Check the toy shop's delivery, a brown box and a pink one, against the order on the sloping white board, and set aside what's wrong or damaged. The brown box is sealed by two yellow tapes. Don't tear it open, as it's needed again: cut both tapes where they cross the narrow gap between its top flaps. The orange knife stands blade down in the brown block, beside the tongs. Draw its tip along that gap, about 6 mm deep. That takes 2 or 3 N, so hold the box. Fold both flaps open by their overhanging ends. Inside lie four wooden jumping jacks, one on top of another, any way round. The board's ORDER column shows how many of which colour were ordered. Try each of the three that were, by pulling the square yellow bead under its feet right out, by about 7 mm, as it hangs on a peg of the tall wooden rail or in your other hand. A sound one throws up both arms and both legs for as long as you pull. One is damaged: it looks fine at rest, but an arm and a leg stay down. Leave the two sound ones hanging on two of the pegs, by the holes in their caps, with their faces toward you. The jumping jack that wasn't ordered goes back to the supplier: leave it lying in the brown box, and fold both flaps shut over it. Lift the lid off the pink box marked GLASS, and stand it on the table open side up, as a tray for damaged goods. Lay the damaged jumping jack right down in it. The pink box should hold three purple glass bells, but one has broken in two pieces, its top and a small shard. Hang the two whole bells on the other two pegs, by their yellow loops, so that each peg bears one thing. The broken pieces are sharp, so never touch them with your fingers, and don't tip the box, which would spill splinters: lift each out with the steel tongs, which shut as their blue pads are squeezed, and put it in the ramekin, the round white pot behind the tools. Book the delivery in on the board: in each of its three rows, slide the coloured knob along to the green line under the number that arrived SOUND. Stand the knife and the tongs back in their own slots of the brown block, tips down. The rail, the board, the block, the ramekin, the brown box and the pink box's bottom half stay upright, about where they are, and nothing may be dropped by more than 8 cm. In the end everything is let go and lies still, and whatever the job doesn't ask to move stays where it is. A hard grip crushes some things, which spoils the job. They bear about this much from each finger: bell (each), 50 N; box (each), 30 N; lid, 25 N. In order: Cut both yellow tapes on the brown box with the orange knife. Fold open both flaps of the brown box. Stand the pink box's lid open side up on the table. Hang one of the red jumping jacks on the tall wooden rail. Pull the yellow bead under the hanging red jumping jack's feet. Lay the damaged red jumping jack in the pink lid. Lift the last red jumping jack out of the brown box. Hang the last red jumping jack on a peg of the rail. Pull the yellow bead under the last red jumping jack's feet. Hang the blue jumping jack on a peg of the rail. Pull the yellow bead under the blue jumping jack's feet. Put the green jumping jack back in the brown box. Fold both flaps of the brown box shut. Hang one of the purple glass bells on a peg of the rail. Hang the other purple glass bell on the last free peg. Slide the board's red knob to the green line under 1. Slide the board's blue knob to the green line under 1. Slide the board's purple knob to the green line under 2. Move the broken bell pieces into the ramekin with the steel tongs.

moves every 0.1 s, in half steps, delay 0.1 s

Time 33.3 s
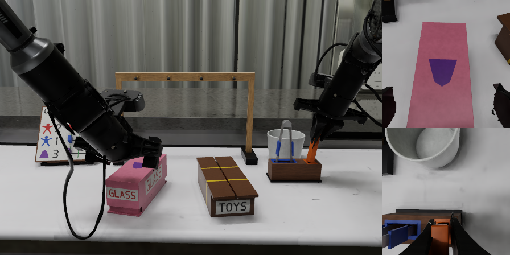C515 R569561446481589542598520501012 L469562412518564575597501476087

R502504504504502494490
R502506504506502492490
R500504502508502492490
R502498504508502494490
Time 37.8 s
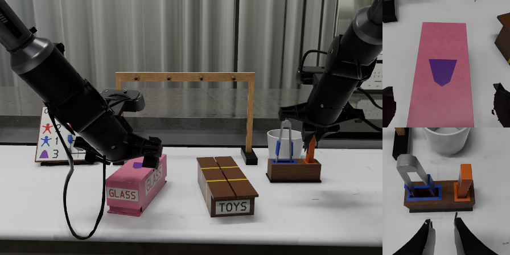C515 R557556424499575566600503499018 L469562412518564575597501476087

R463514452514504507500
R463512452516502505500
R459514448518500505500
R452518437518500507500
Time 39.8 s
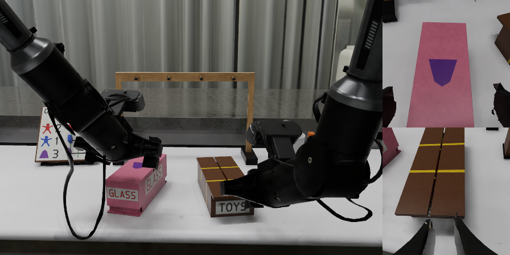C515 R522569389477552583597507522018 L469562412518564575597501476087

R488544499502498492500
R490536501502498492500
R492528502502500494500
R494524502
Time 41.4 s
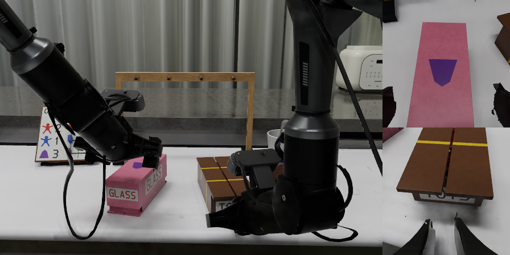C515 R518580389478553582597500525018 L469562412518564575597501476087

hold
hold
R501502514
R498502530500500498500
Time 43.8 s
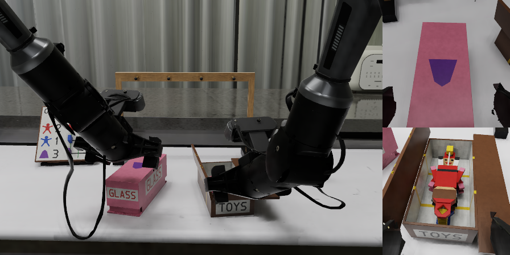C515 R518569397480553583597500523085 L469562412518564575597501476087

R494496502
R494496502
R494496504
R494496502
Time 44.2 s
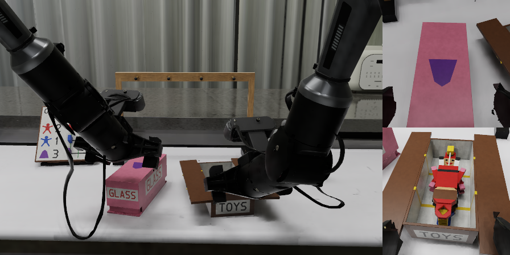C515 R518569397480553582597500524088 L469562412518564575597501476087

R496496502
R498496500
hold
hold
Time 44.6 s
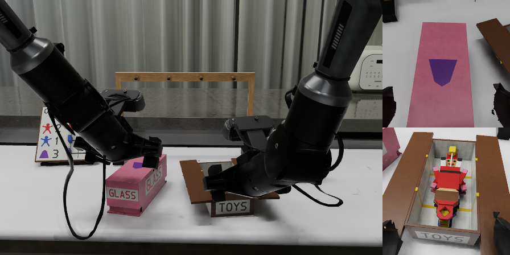C515 R517569397480553582597499525088 L469562412518564575597501476087

hold
hold
R506486496499506516500 L501512516
R511474489498512530500 L502524532
R515466485496518542500 L504532542502498500500
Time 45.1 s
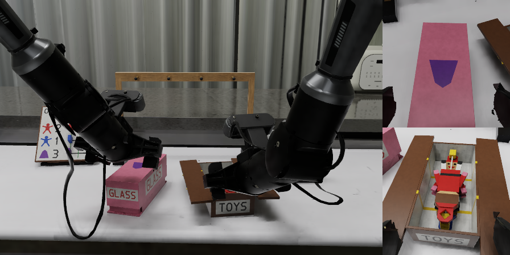C515 R517566398478551583597504523088 L468564414518564575597501476087

R519468479495520546500 L510534541
R517470477495518546500 L512532541
R513470477495516546500 L510530543
R509468477495514548500 L506518530
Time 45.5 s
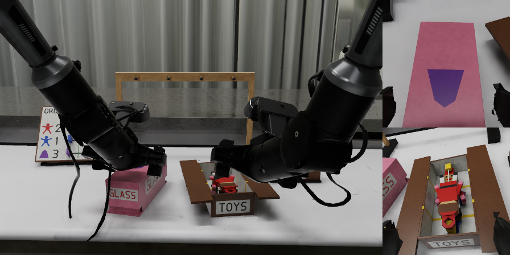C515 R519560396475546585595527514088 L470570420517564575597502476087

R505468478495512548500 L505506516
R501468478495510548500 L502496506
R497468480495510548500 L502492504
R491468480493506548500 L502492502
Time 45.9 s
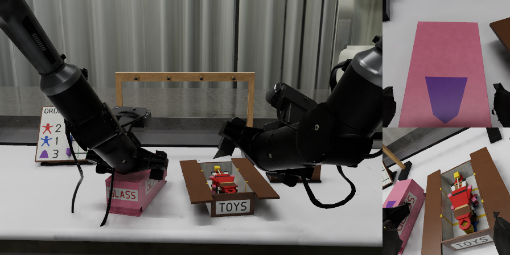C515 R519552393469539587585552507088 L470572422517564575597502476087

R485468479493504548500 L502494502
R479470479491502549500 L500494502
R477472481491500549500 L500494502
R471474482489498549500 L500494502
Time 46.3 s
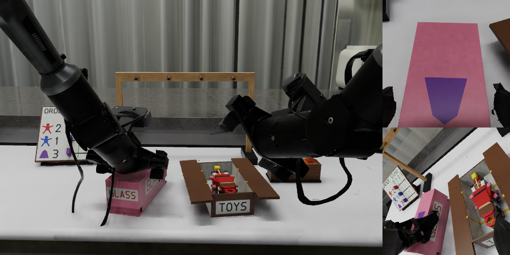C515 R517545391463531587568574502088 L470572422517564575597501476087

R467474482487496547500 L500496502
R465474482487494547500 L500496502
R463472484485494547500
R459468486485494547500
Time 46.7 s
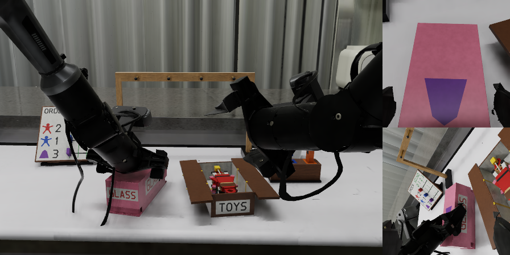C515 R513539388454525585543590497088 L470572422517564575597501476087

R455464488485492547500
R459466490484492545500
R464470492486492539500
R467476492488494533500
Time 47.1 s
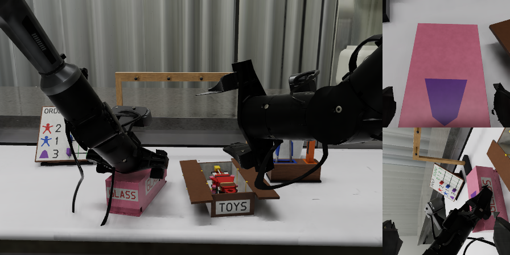C515 R508534386447520582522597491088 L470572422517564575597501476087

R476486495491494521500
R480488497493496516500
R482488497495496514500
R480486497495496516500
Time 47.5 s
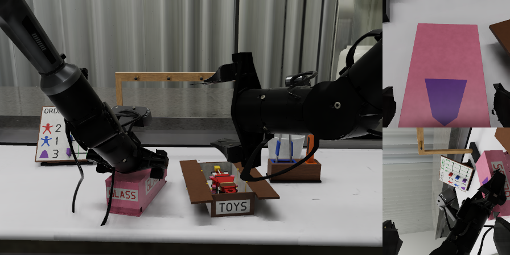C515 R504532385443517580510598486088 L470572422517564575597501476087

R480486497493496516500
R480486497493496516500
R482486497495496514500
R486492499497496510500 L500498500500500498495
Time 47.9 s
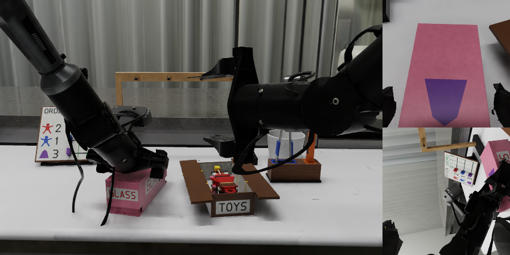C515 R503530385441516579502598482088 L470572422517564575597501476087

R488496501498496504500 L500500500500500500495
R490498501 L500500500500500500493
R492498500 L500502498500500500493
R494500502 L500502498500500500493
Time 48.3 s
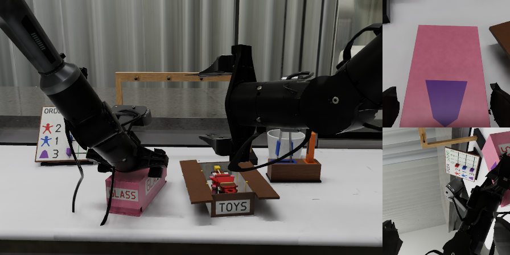C515 R501529384439515578500598481088 L470571423518564575597501476078

R494498502 L500502498500500500493
R494498502 L500502498500500500493
R496500502 L500502498500500500493
R498502502 L500502500500500500493
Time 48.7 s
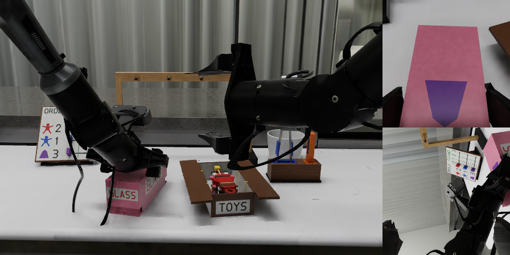C515 R501528384439515578499598481088 L470571423518564575597501477069

R498504502 L498502500500500500493
L498502500500500500494
L498502498500500500495
L498502498498500500495
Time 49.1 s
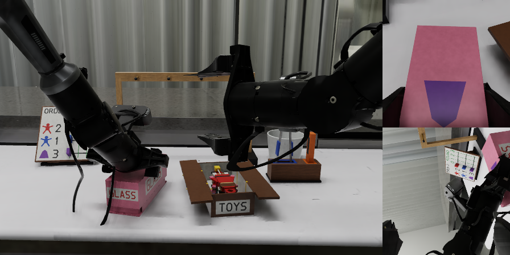C515 R501529385439515578500598480088 L470571423518563575597500476065

L498502498498500500506
hold
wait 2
L500492500
L500480502
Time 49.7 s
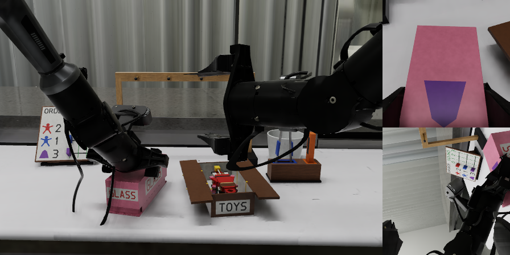C515 R501529385439515578499598481088 L470571423518564575597501476065

L502468502
L504460506
L506446506
L506436504
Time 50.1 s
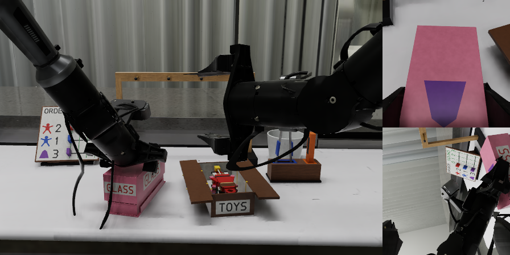C515 R501529385439515578499598481088 L470568422517565574597501477065

L508426502504502498500
L510422501
L514420497507498486500
L518420493513496475500
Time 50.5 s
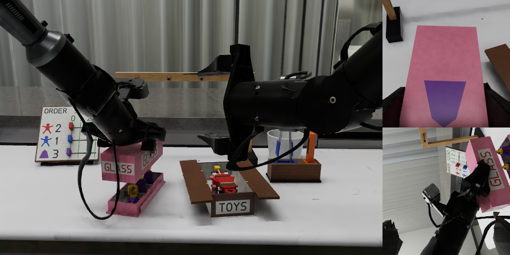C515 R501529385439515578499598481088 L469557423516563576598501478065

L520432493516488463500
L522446491516486459500
L523458489514488457500
L523460487512490455500
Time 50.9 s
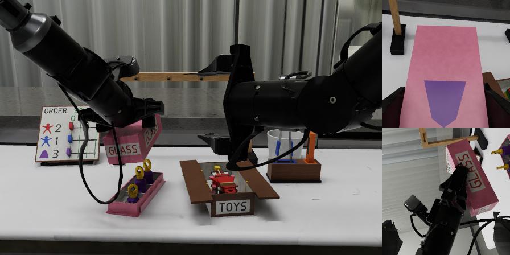C515 R501529385439515578499598481088 L469546422520553583598482488065

L523460487512490455500
L523460485511492453500
L523462485511494453500
L523462483509496453500
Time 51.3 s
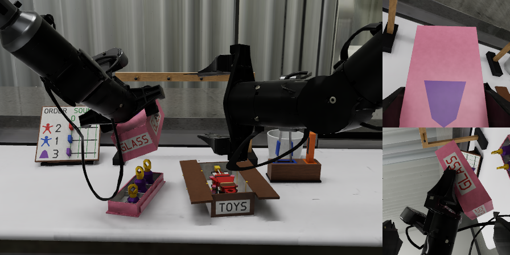C515 R501529385439515578499598481088 L471542419525545586592461494065

L525464483509500453500
L525464481507500452500
L525466479505502452500
L527466478505504452500
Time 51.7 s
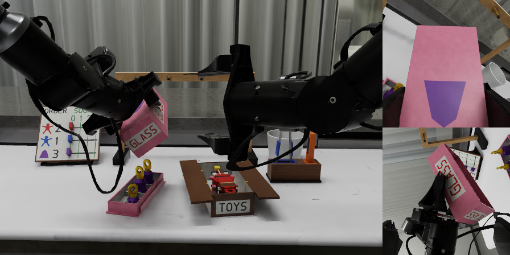C515 R501529385439515578499598481088 L474539416533537587578438496065

L527470478503506452500
L527470478501508452500
L527472480499508452500
L525472481497508452500
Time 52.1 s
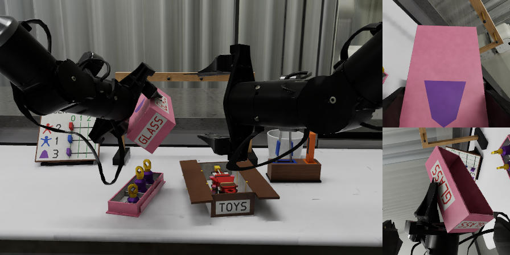C515 R501529385439515578499598481088 L476537411543530585560420499065

L523472483495510452500
L523472481495510452500
L525474481493512452500
L523474483491512452500
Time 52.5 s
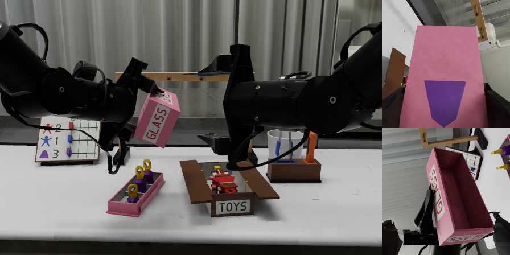C515 R501529385439515578499598481088 L480536407553526581538408504065

L518476491496508466500
L518476491496508468500
L518476491496508470500
L516476491494508468500
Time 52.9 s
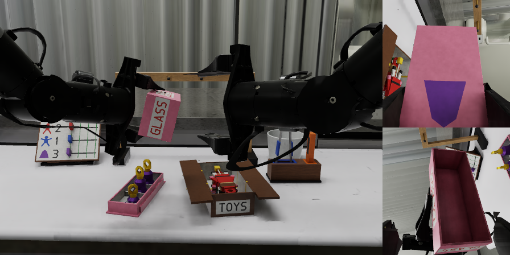C515 R501529385439515578499598481088 L482536404561522576521403511065

L518476491492508468500
L518476491492508468500
L518476491492510466500
L514478495497506474500
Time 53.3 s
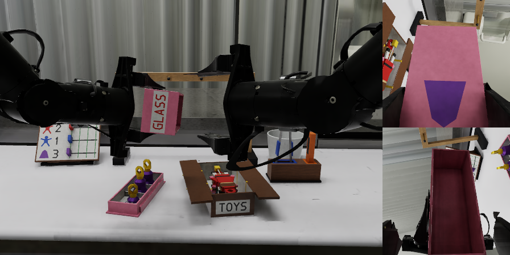C515 R501529385439515578499598481088 L484535402565520573509402519065

L510478499501504482500
L508480504505502490500
L506482506508500492500
L506480506508500492500
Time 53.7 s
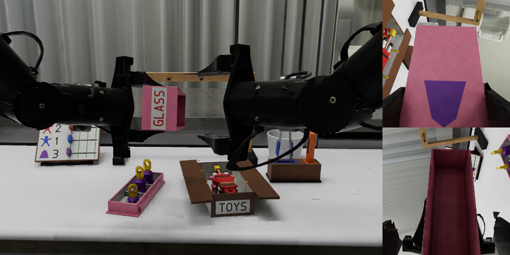C515 R501529385439515578499598481088 L484535401568519571504403522065

L506480506508500492500
L504486506506500494500
L504492506
L504498504
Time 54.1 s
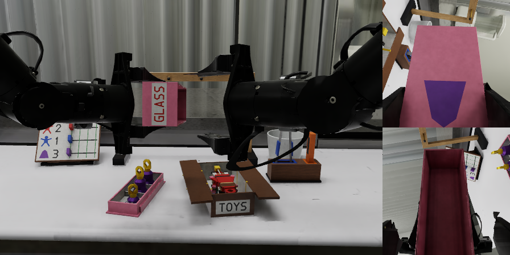C515 R501529385439515578499598481088 L485532401569514571501402519065

L502500504
hold
hold
hold
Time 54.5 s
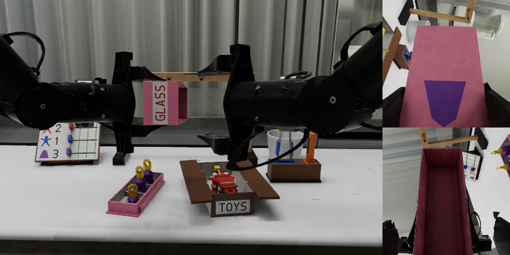C515 R501529385439515578499598481088 L485532401569514571501402518065

hold
R485502519502502500500
R472506538
R476502533
R476496535502504502500
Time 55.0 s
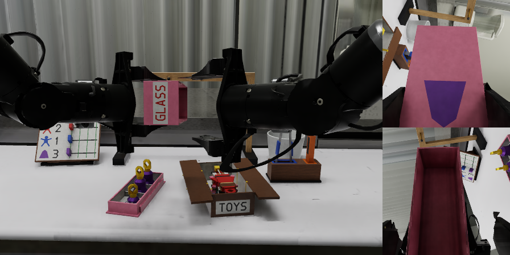C515 R498530388439516578500598481088 L485532401569514571500402519065

R476494533502504502500
R476494535502504502500
R485492525504504504500
R489492521
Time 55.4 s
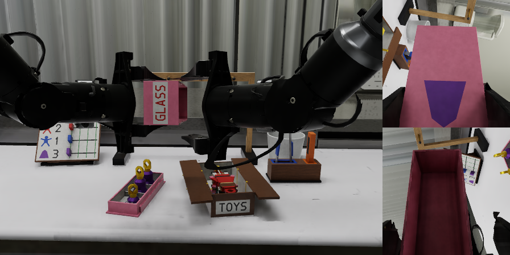C515 R494532393441516579500598480088 L485532401569514571500402519065

R489490519
R489490519
R489488517
R491488517504504502500
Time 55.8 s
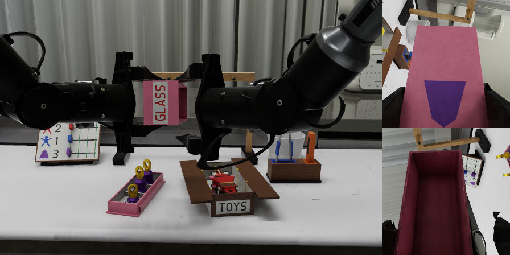C515 R492533396441515579500598481088 L485532401569514571500402519065

R491486515
R491486515
R497486510
R498484506
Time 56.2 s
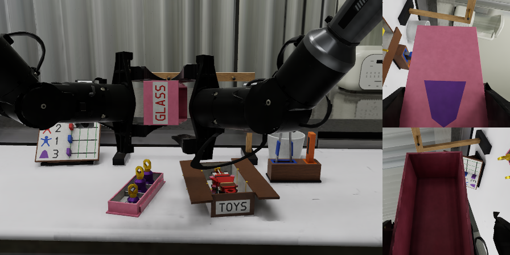C515 R490533398442516580500598481088 L485532401569514571500402519065

R500484502
R502482502
R502484502
R502484502
R502484500
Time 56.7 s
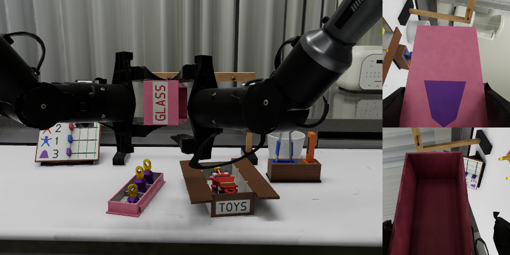C515 R490533399442515580500598481088 L485532401569514571500402519065

R502488500
R502490500
R502492498500500502495
R500494498500500502495
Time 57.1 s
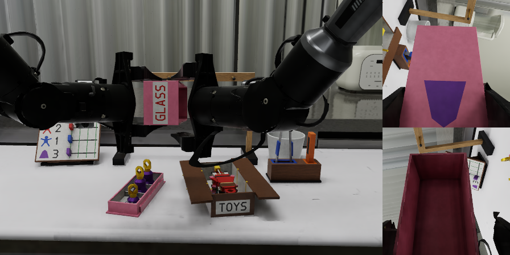C515 R490532399442514580499598482087 L485532401569514571500402519065

R500496500500500500493
R500500500500500500493
R500502500498500500493
R500502500498500500493
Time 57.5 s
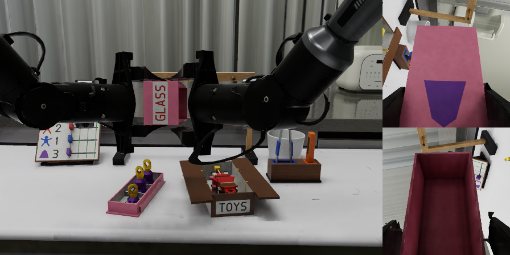C515 R490531399442513580498598482078 L485532401569514571500402519065

R500502500498500500493
R500502500498500500493
R500504500498500500493
R500504500500500500493
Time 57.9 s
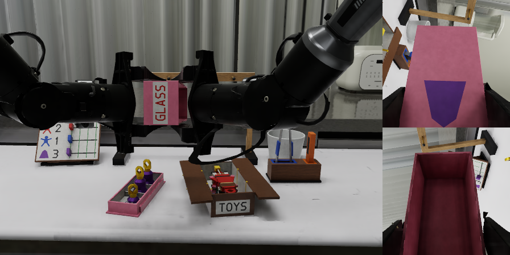C515 R490531399442514580499598482068 L485532401569514571500402519065

R500502500500500500494
R500500500500500500495
R500500500500500500495
R500500500500500500495
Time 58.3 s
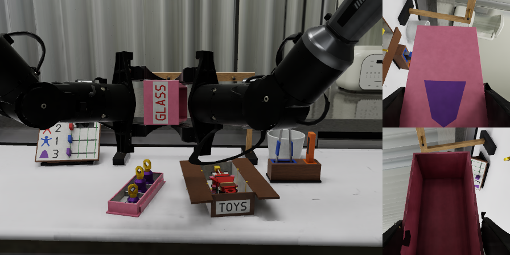C515 R490531399442514580499598482065 L485532401569514571500402519065

R500500500500500500506
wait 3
L500502500500500500523
L500502500500500500523
L500502500500500500514
hold
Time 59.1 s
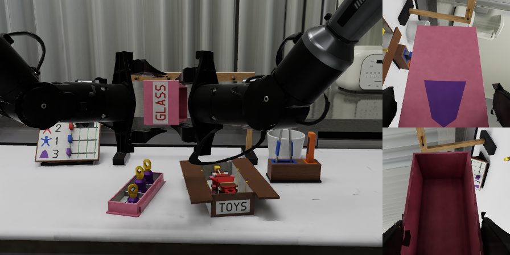C515 R490531399442514580499598482065 L485532401569514571500402519086

hold
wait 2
L481498479
L460494456
L443488439
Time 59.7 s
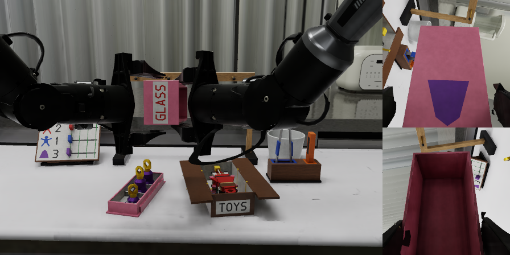C515 R490531399442514580499598482065 L484533400569515571501402519087

L438482433
L458488456
L479498477
R527500484504502492500 L494504492
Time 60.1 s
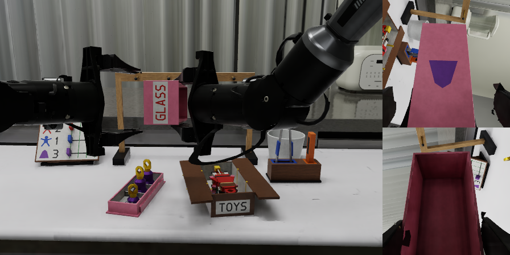C515 R490531399442514580499598482065 L475530392569512572499402518087

R552502471507504486500 L498506494
R556504467507504484500 L498508496
R567514486510508471500 L500508496
R572520502514510461500 L500506496
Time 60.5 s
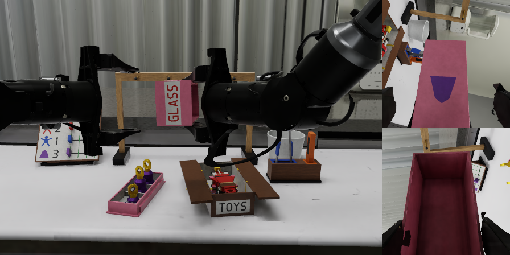C515 R496530395444514582503599485065 L475530391569512572499402518087

R581524510517510453500 L500504498
R581528510517510449500
R581528510515510447500
R579530510513510445500
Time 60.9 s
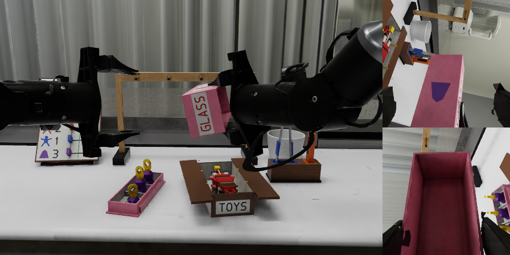C515 R509532397452517586524597494065 L475530391568513572500402518087

R581530510511510445500
R581532510509510445500
R581532510507510446500
R581532510505512446500
